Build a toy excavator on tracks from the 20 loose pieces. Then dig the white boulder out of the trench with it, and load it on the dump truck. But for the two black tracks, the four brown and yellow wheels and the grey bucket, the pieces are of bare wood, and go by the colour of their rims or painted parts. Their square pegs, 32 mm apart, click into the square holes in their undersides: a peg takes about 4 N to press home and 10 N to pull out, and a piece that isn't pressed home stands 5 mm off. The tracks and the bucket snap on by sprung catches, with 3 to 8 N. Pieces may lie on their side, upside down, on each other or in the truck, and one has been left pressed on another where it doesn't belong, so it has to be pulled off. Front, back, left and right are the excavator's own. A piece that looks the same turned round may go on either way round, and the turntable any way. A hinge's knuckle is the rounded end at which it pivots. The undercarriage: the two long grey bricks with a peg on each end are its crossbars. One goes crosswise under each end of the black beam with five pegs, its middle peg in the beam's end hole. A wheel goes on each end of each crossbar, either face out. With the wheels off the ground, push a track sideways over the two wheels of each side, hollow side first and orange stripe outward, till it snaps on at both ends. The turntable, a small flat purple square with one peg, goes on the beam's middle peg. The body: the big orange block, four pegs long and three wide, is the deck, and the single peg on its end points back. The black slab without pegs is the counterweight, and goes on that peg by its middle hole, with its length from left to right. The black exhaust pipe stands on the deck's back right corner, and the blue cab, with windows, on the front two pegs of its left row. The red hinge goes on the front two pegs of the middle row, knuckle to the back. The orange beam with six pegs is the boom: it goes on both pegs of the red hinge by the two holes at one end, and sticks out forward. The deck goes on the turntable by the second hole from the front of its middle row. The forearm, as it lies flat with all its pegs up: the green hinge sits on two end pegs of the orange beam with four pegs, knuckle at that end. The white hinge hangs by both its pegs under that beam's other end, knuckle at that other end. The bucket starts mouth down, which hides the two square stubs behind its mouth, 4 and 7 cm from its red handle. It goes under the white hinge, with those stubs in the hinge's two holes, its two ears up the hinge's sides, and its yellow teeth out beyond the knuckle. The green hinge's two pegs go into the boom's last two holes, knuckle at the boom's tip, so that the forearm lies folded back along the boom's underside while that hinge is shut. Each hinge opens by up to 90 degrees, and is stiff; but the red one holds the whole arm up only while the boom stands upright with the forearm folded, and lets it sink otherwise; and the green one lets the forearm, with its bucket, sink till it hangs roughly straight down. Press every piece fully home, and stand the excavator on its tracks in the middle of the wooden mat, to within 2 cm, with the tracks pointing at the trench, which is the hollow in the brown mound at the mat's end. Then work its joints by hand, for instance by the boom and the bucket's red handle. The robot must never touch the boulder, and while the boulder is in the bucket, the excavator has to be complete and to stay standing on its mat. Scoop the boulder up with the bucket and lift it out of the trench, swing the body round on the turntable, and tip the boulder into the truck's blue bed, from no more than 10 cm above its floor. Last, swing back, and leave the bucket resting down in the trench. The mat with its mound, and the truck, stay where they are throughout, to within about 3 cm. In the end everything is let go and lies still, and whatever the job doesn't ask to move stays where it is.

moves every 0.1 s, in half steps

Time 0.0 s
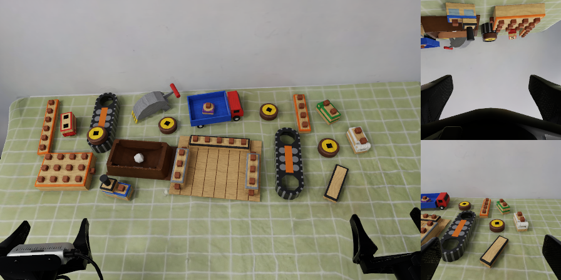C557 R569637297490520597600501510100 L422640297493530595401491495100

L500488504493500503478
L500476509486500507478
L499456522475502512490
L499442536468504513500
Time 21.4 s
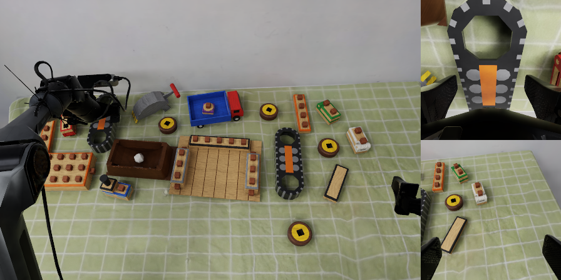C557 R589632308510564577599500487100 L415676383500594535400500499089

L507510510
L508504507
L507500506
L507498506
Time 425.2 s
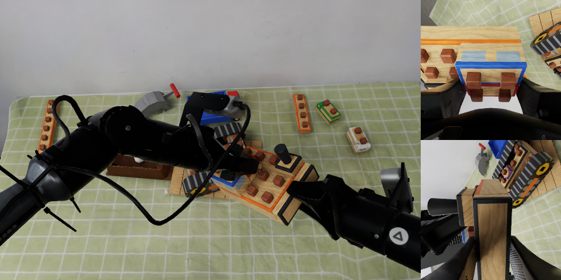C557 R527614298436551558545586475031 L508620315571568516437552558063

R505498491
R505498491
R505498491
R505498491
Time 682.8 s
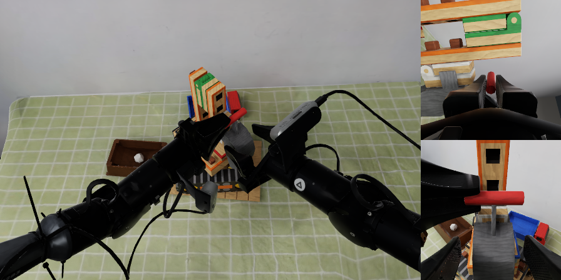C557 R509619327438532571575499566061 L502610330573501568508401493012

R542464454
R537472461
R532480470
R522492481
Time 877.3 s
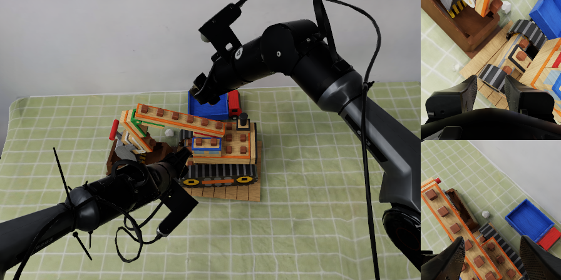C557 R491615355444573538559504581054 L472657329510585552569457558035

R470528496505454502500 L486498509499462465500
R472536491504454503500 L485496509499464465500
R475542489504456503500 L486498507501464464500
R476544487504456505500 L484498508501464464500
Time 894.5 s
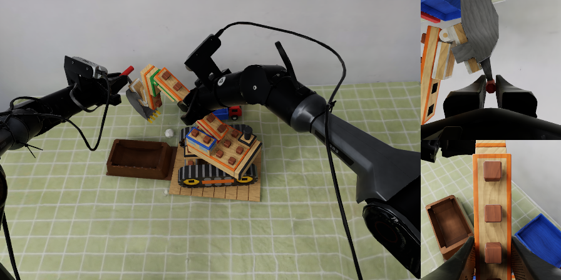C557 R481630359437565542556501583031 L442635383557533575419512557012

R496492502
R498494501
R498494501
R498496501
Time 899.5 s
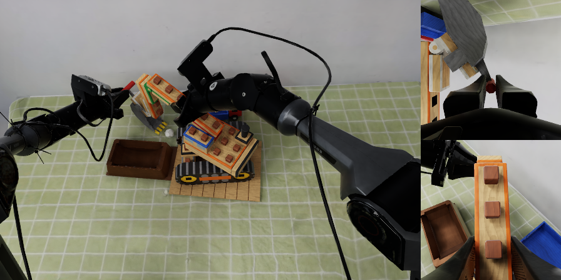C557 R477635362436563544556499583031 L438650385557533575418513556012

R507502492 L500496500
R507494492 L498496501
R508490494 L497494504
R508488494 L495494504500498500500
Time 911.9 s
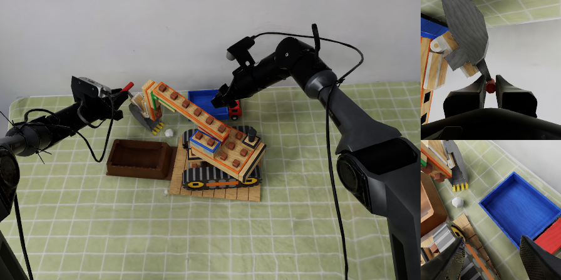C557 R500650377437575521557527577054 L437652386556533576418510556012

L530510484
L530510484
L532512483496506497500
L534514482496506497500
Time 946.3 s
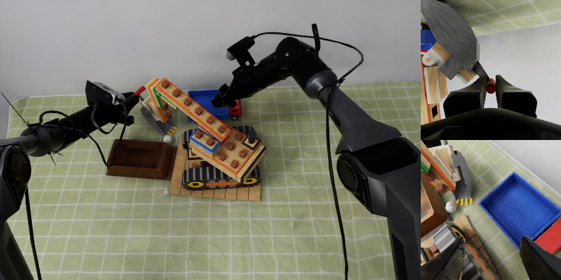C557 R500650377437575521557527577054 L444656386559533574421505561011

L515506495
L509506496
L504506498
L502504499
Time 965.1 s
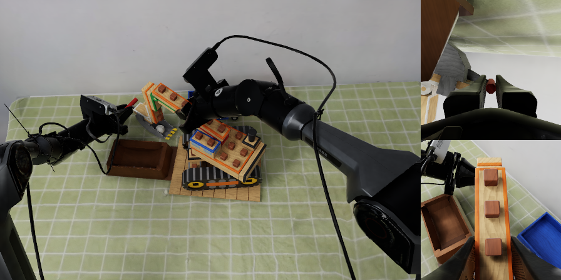C557 R479638360437564543556500583031 L436668386556534575418513555012

R505476497 L505470502
R506472495 L505464502
R507468497 L505462502
R508464498503502501500 L509462505502502499500
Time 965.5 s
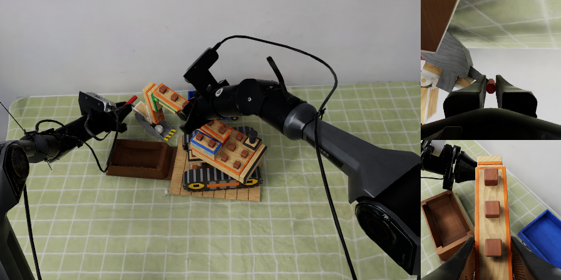C557 R480638359437566542557501582031 L436664386557534575418512557012

R508462498 L510464507503502501500
R509460500504506503500 L513464509503504501500
R510456502505506502500 L517462512505504502500
R508456503506506504500 L515466513507504501500
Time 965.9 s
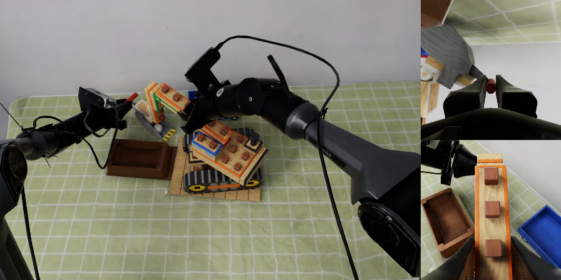C557 R481637358439567542558502581031 L437661386558536574419510558012

R508456503508504503500 L514468511507504501500
R506454504509504505500 L514468511506502499500
R506454504509504505500 L514468511506502499500
R506452504509506505500 L515466513507504501500
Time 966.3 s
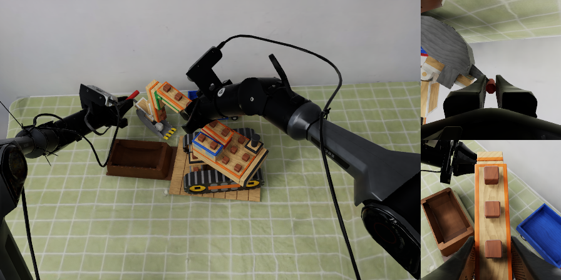C557 R482636358439567542559502581031 L439660386558535573420509559012

R507452506509506505500 L515466513507504501500
R507452506509506505500 L514468511506504499500
R507454506509504505500 L513470509506502499500
R505454506509504505500 L511474510
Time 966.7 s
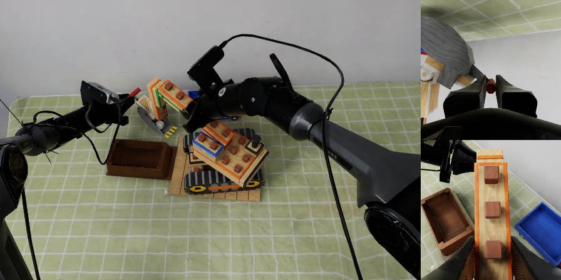C557 R482635358440567543560503580031 L440658387559535573421507561012

R503456505509502505500 L509476509
R501458506509502505500 L507478510
R501460506509502505500 L506478508
R501460506509502505500 L506478508
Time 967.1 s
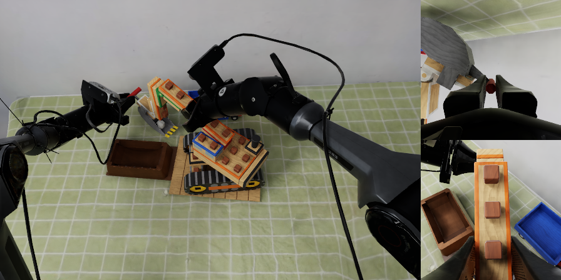C557 R483635358440567544561503579031 L440657387559535573421507561012

R501462506509502505500 L504480509
R500466504508502503500 L503484507
R500470504508500503500 L501490506
R498474505508500503500 L500494504
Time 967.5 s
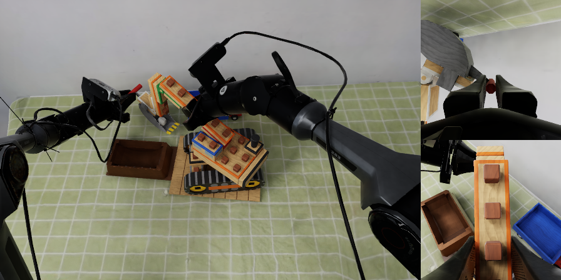C557 R483633358441567545562502579031 L441655387559534573421506562012

R498478505506500504500 L497498504
R498482505505500502500
R498484505
R496486506
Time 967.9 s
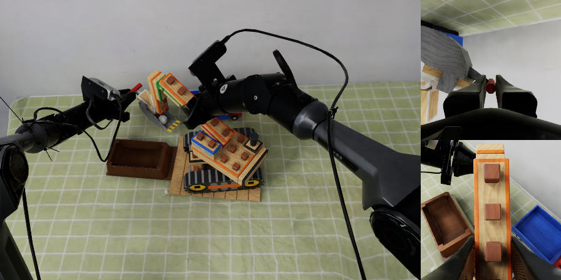C557 R483632358440566545561501579031 L441655388560533573421506562012

R498490505
R500494504
R499496503
hold
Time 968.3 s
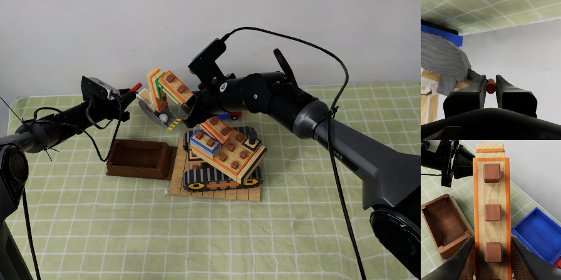C557 R483631358440566546561501579031 L441654388560533573421506561012

hold
hold
hold
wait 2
R503500501500502500500 L505500502501502502500
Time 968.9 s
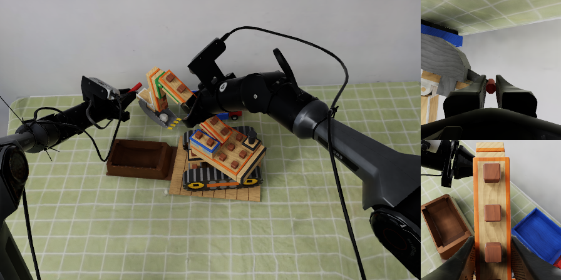C557 R483631359440566546561501579031 L441654388560533573421506561012

R505498502498504501500 L509498505504504503500
R508496503498508501500 L516496510506508508500
R508494503498510501500 L522496514508512512500
R510494502498514501500 L532494516513516518500
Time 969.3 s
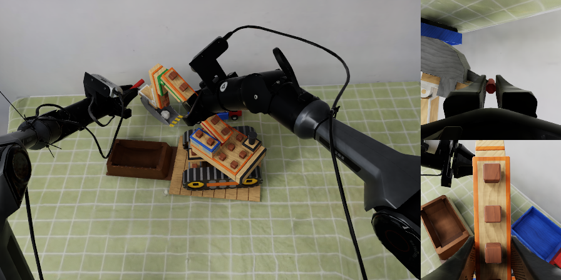C557 R484630359442566548564501576031 L443653390561532572423502564012

R512492503500518500500 L539496517518518525500
R513496505500522500500 L546498523525522530500
R514500507499526503500 L550500527529524535500
R515502508499526503500 L553500528532524536500
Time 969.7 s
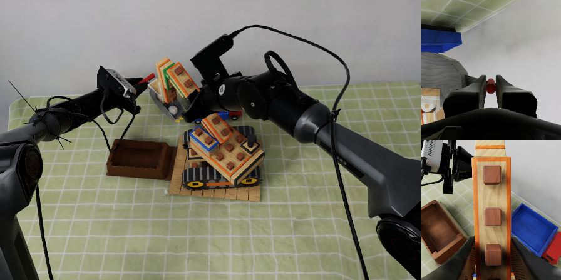C557 R486628360448566555573501568031 L450651395565531570432482571012

R515504508499528503500 L553500528534526535500
R513504509498528501500 L551500525535524532500
R513506509498530501500 L550500523537524531500
R515508508498530501500 L549500519539524531500
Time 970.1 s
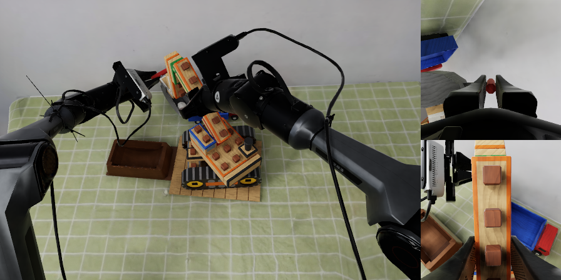C557 R488627361457565562582500557031 L459651399569529567447456573012

R518508509498530501500 L548498517540522530500
R520510510496532502500 L547498516541522527500
R520510510496532500500 L547496516542522524500
R519512509496530500500 L543494515541520521500
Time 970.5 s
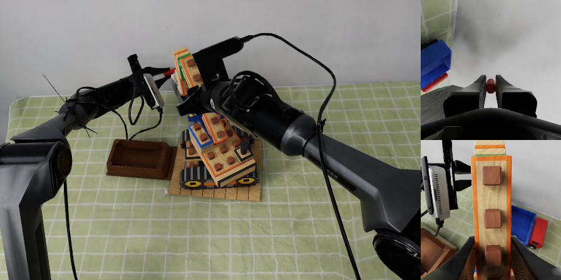C557 R490627362466565568590501544031 L467651402573525563466433566011

R518514509497524499500 L536496512536516516500
R515516508497520499500 L529496511530514512500
R512516507496514497500 L522496510524510509500
R510518507496512497500 L519496507519508507500
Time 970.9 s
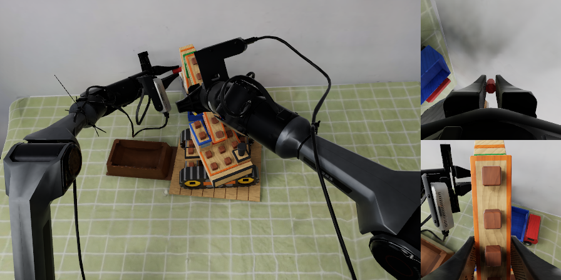C557 R491626362472565571593501536031 L472651404577520561477420556011

R510518507496510497500 L518496505516508506500
R510516507496508497500 L518498505516508506500
R509516505498508496500 L518498505515508504500
R507518506498506496500 L517498503513508505500
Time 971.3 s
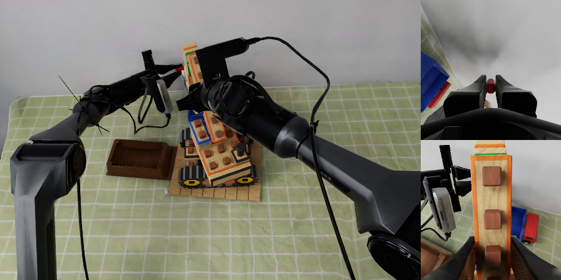C557 R492626363473565571594502533031 L474651405578518560482415549011

R507516506498506496500 L512498501508506503500
R505516502 L508500498
R504516500 L507500497
R504514500 L505500497
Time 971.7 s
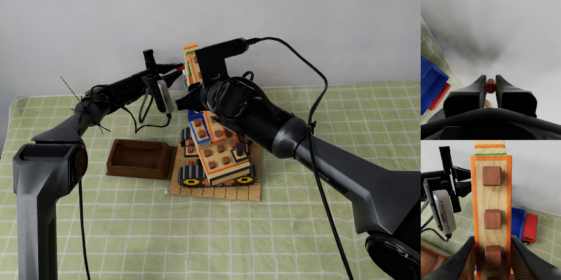C557 R492626363475564572595502532031 L474651406579517560482414547011

R504514500 L505500497
R504514500 L507498497
R504512500 L505498497
R504512498 L505498497
R504512498 L505498497
R502510499 L503498496
R502510499 L503498496
R502510499 L504498498
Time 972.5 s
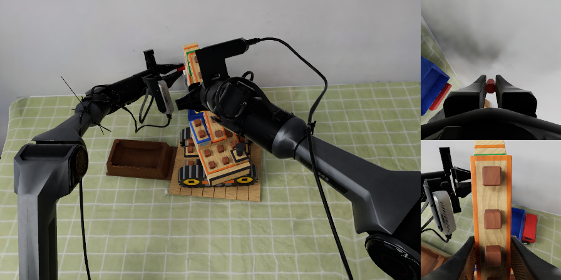C557 R492626363475564572595502531031 L475651406579517559483413547011

R502510499
R502510499
R502508499
R502508499
R502508499
R502508499
R502506499
R502506499
R502506499
R502506499
R502504499
R502504499
R502504499
R502504499
R500506500 L497500504503502501500
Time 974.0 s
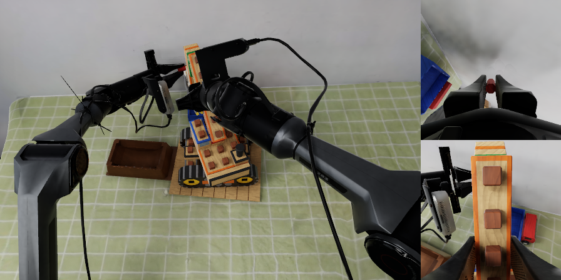C557 R492626363475564572595502531031 L475651406579517558483413547011

R501506502 L497498504
R499508503 L495500504
R498508505 L494500505503500501500
R496510506 L494500505
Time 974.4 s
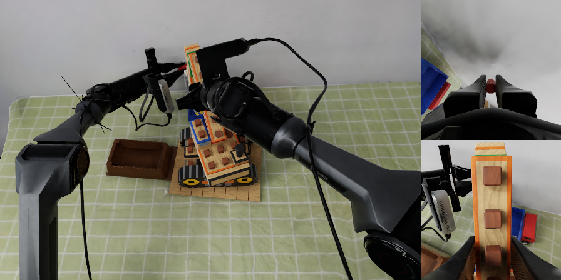C557 R492627363475564572595502531031 L475650406580516558484413546011

R497512508 L492500506503500501500
R497512508 L493498508504500503500
R497512508 L492498506
R496512506 L490500507503500501500
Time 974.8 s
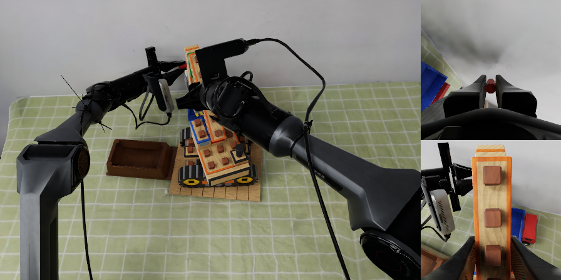C557 R492628364475565572595502530031 L476649407580516557486412545011

R498510505 L489502505
R498510505 L489502505503500501500
R497510504 L489502505
R499508503 L488502503
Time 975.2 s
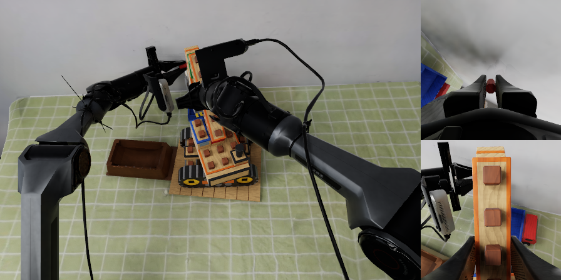C557 R492628365475565572595502530031 L476649407581515557486411544011

R498508501 L490502502
R498506501 L493502503
R500506500 L495502503
R500504500 L495502503
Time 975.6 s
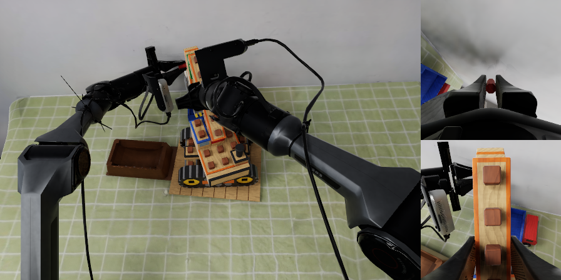C557 R491628365475564572595502531031 L476649407581515557486411544011

L496502502
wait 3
L498498501
R502504499
R500504500 L497496504
R500504500 L497496504
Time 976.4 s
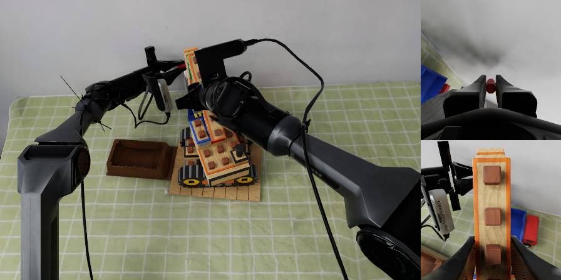C557 R491629365475564572595502531031 L475649407581515557486411543012

R501506502 L497494504
R499506503 L497494504
R499506503 L497494504
R499506503 L497494504
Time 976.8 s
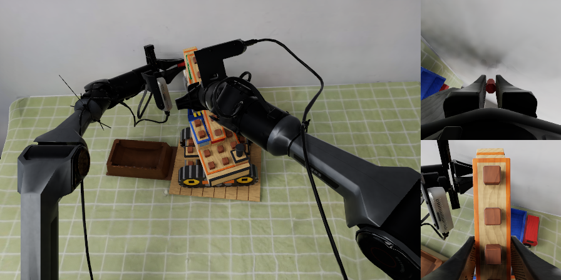C557 R491629365475564572595502532031 L475648408581515557487411543012

R501506502 L497496504
R501506502 L498496501
R501504502
R501504502
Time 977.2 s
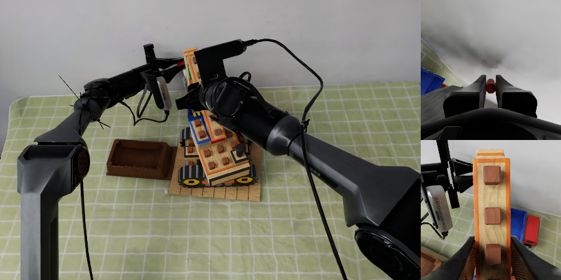C557 R491629366475564572595502532031 L475648408581515557487411543011

hold
hold
hold
hold
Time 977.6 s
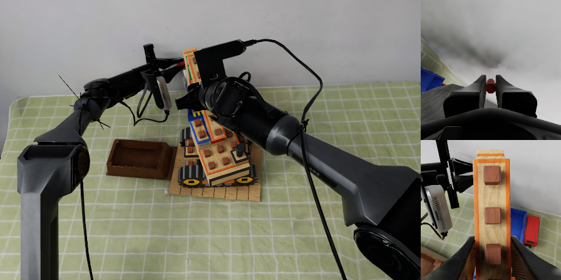C557 R491629366475564572595502532031 L475648408581515557486411543011

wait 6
L499498503
L499496503503500501500
L499494503
R500500500 L499492503
L499490503
R498500501 L499488503
L499486503
R500502500 L499484503
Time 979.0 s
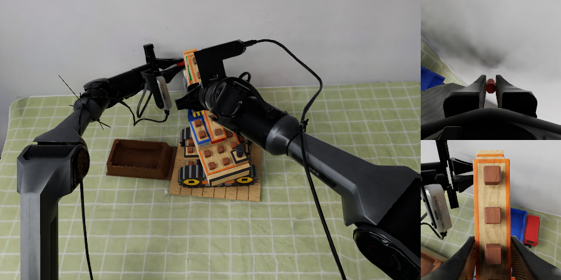C557 R491630366475565572595502532031 L475648408581516557486411544012

L499486503
L499486503
L499488503
L499490503
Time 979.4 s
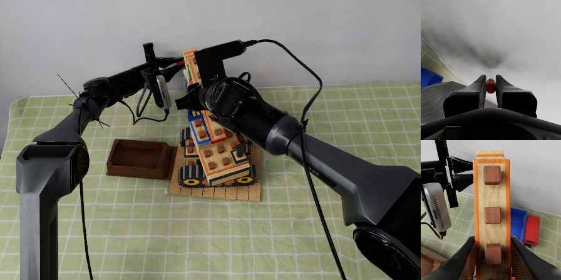C557 R491630366475565572595502531031 L475647408581516557486411544012

L497492504
L499492503
L499494503
hold
